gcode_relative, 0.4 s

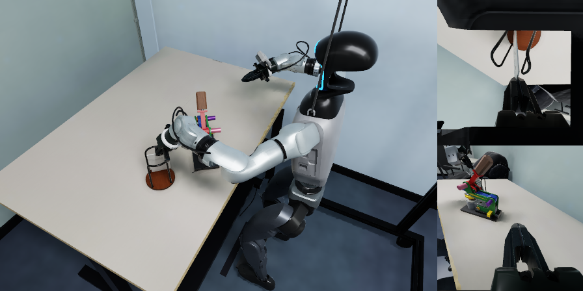R 323 -185 183, 63 73 -28, 78 -59 20, 0. L 380 283 161, 55 16 -82, -69 64 -33, 2. Camera -94 711 843, 35 -59 -73, -86 -52 1

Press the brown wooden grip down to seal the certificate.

T1 G91 G1 X2.4 Y28.4 Z12.2 A-7.2 B-2.1 C2.3 S0.0
T2 G91 G1 X-32.3 Y-32.9 Z-0.1 A0.1 B-0.5 C-0.3 S0.0
